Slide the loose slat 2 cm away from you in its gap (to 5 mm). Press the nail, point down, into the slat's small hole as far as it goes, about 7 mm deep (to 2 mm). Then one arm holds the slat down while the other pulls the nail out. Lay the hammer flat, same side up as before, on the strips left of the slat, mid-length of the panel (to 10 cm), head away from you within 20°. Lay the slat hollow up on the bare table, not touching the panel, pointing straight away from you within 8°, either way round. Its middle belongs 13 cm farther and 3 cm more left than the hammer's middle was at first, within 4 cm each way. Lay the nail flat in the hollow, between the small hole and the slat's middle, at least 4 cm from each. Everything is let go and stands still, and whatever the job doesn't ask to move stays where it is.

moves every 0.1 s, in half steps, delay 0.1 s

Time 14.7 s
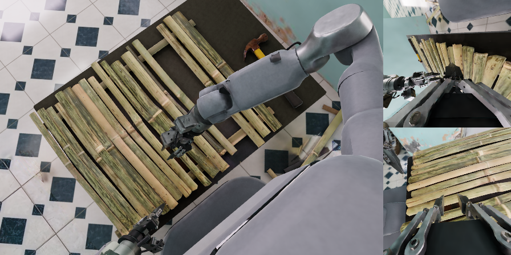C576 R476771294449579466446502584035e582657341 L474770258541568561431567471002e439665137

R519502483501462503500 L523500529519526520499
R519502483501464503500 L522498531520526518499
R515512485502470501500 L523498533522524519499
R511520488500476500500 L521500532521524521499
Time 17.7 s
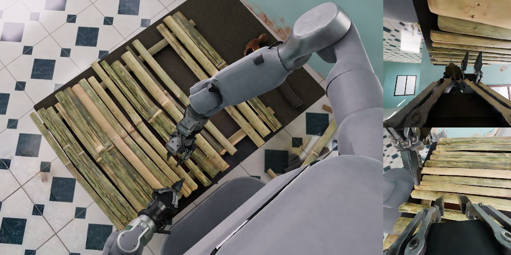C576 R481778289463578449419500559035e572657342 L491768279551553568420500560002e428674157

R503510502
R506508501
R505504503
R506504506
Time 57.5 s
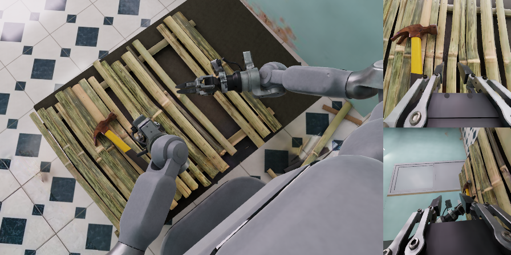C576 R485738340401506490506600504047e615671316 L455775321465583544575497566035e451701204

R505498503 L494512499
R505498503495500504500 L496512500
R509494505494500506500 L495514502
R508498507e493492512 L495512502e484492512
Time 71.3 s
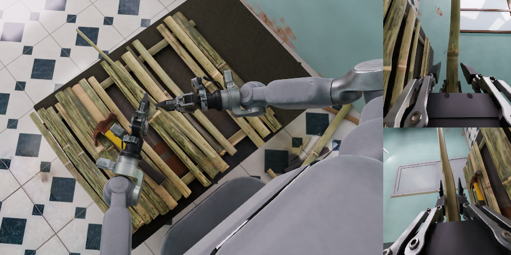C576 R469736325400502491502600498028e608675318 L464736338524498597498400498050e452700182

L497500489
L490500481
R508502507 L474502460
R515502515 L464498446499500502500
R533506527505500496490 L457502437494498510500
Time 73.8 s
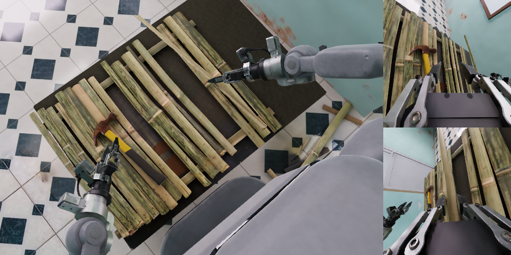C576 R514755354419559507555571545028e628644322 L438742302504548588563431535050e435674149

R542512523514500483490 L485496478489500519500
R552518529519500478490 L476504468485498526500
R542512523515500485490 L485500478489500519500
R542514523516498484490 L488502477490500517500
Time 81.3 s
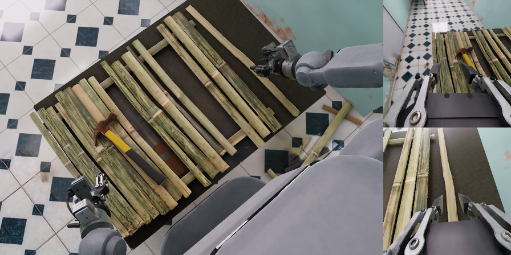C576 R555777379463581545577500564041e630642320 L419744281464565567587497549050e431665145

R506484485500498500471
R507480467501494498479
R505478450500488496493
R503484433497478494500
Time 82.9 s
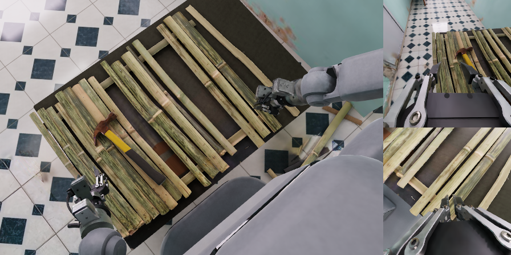C576 R552771335459591511510492599012e634629320 L419744281464565567587497549050e431665145

R486500423496464491500
R486500423496464491500
R482500426496464491500
R485502425496466491500
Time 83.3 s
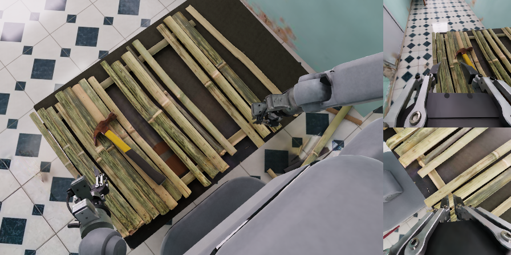C576 R551771322465594500482493598012e633630320 L419744281464565567587497549050e431665145

R480500425497466494500
R485508432497470494500
R487516442497474494500
R488528459497482496500
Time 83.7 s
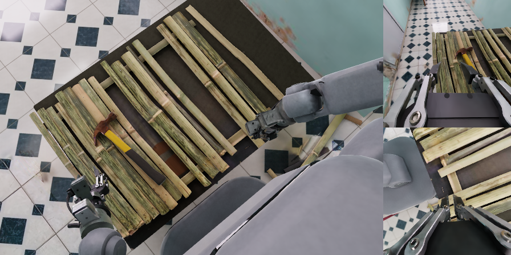C576 R549772310472596492460496592012e632636321 L419744281464565567587497549050e431665145

R491534472497490498500
R500532484
R499528493
R500526496
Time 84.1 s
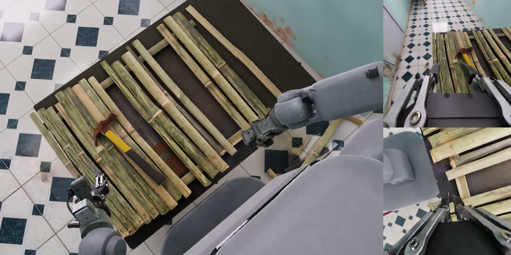C576 R547777305474596489454498589012e629642321 L419744281464565567587497549050e431665145

R502522497
R503520495
R503520495e500518491
R502520492
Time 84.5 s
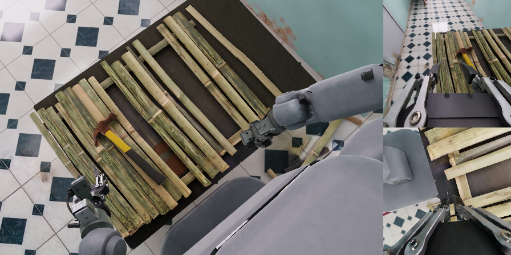C576 R547780306475596489454498589012e628645321 L419744281464565567587497549050e431665145

R501518494
R501512494
R502508497
R502504497
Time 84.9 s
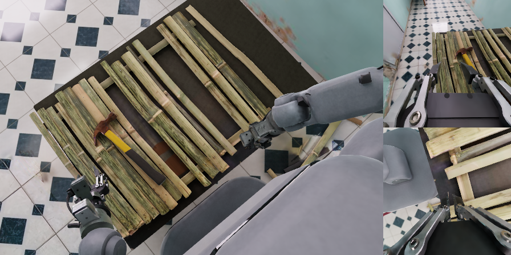C576 R547783305475596489454498589012e628647320 L419744281464565567587497549050e431665145

R502504497
R501504494
R501504494
R502502497
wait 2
R501502498
R500504496
R501510494
R501514494
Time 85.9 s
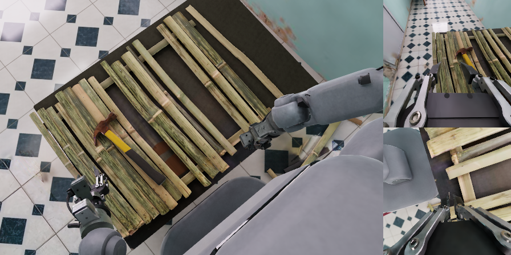C576 R547784305475596489454498589012e628648320 L419744281464565567587497549050e431665145

R501514494
R500512496
R501510498
R500508500
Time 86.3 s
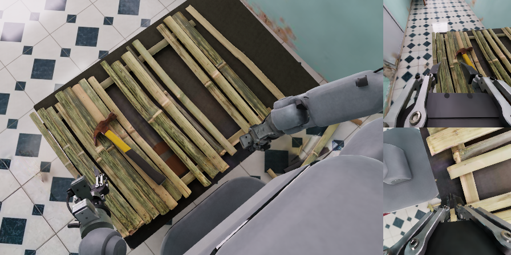C576 R547786304475596489454498589012e628649320 L419744281464565567587497549050e431665145

R500506500
R501506498
R501506498
R501506498
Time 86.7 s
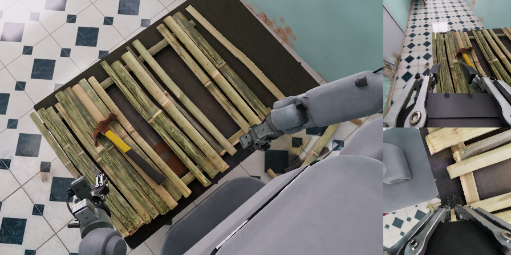C576 R547786304474596489454498589011e628650320 L419744281464565567587497549050e431665145

R501506498
R501506498
R501506498
R501506498
R501504498
R501504498
R501506498
R499506497
R501506498
R501504498
R501504498
R502506497498500499490
R502506497498500499490
R503504495498500499495
hold
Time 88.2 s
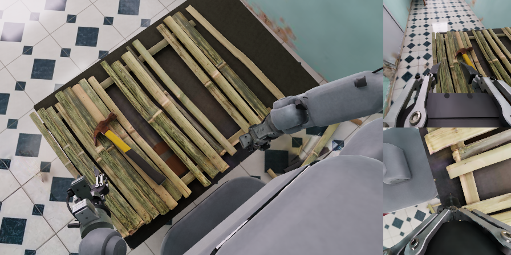C576 R547787304474596489454498589000e627650320 L419744281464565567587497549050e431665145

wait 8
R502498497
R502496497
R502484497
R500472500
R498460503
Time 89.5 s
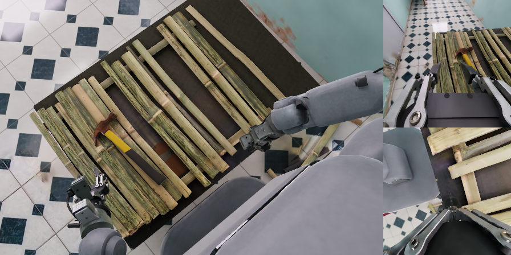C576 R548786303475596488454499589000e628650320 L419744281464565567587497549050e431665145

R494452506
R493460508
R493470508
R494484506
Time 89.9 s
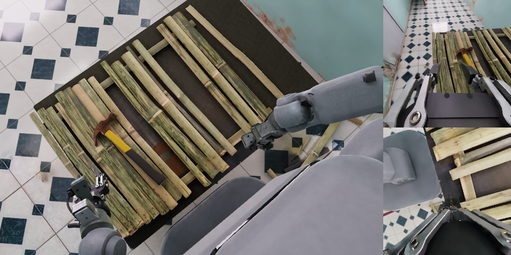C576 R548779303475596487454500589000e629644320 L419744281464565567587497549050e431665145

R494492506
R496494507
R496494507
R496494507
R495496504
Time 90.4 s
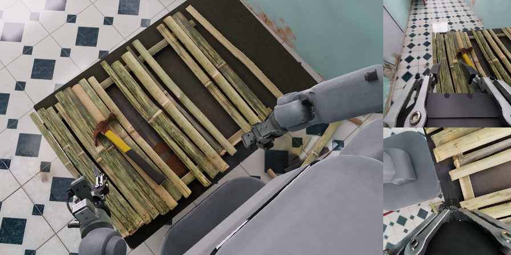C576 R548778303475596488454499589000e630643320 L419744281464565567587497549050e431665145

hold
hold
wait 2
R503494504
R503488506500504500500
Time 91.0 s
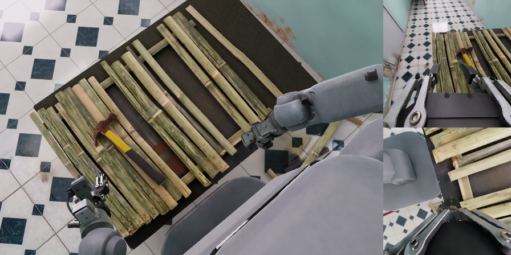C576 R547777304475596488454499589000e630643320 L419744281464565567587497549050e431665145

R504484521502512501500
R508484532502518501500
R517490544501526498500
R520494555501532498500
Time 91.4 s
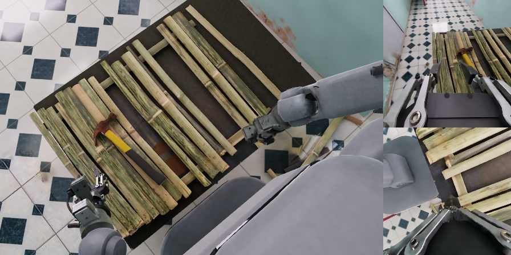C576 R548774308473596491464499593000e631639320 L419744281464565567587497549050e431665145

R524500564501534498500
R525504566501534498500
R525504566503534499500
R524504564503534499500
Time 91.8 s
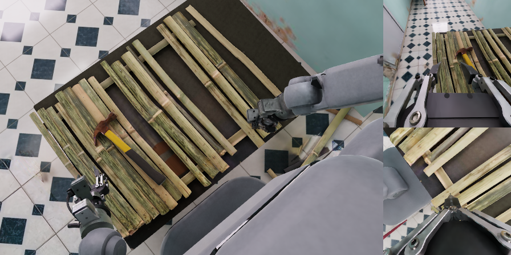C576 R551773318472596496485500599000e633635320 L419744281464565567587497549050e431665145

R527504563501534498500
R523504566501536498500
R524504568503536499500
R524504564503534499500
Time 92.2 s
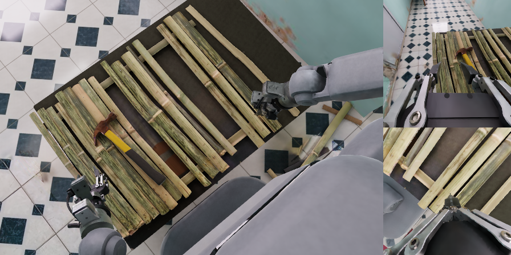C576 R554773332472596505514499599000e633633320 L419744281464565567587497549050e431665145

R526504565501534498500
R525504566501536498500
R524502568503536499500
R523502566503534499500
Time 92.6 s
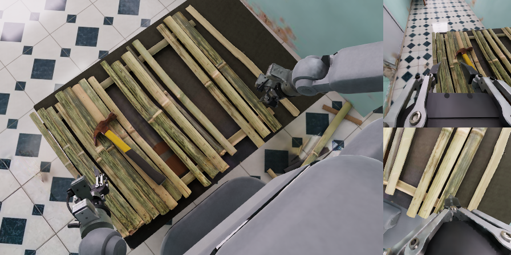C576 R558773344474596512539499592000e633633320 L419744281464565567587497549050e431665145

R523504566502534501500
R521504565500536500500
R519504564501536498500
R516502562503532499500
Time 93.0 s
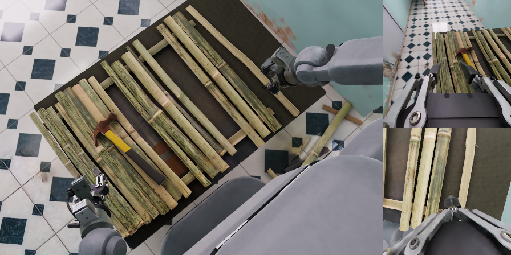C576 R562773356478596518561499579000e633633320 L419744281464565567587497549050e431665145

R510502540502520501500
R508510532502514501500
R507518529500516500500
R508518527501514498500
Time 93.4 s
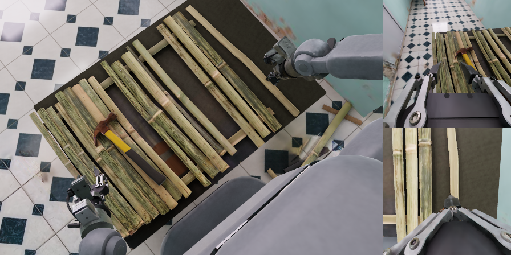C576 R564774363481596521573499569000e633636320 L419744281464565567587497549050e431665145

R504518518501508498500
R501520510500506500500
R502520505
R503518506
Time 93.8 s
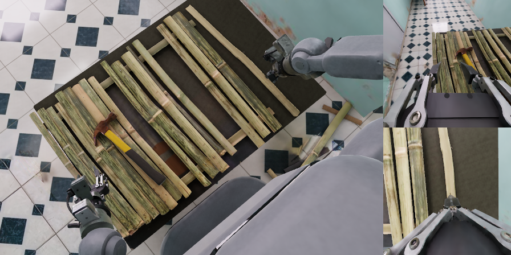C576 R565778366483596522577499564000e631640320 L419744281464565567587497549050e431665145

R502512505
R501514503
R500516500
R501516498e492502507
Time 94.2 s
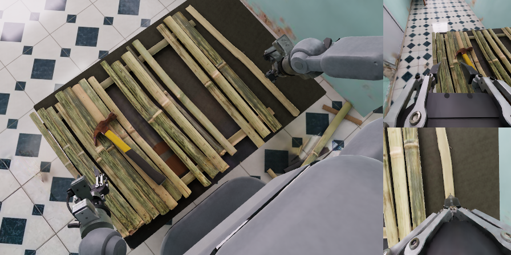C576 R565779368483596523577499564000e631641320 L419744281464565567587497549050e431665145

R501510498e493498508
R503504499
R504502500
R504502500
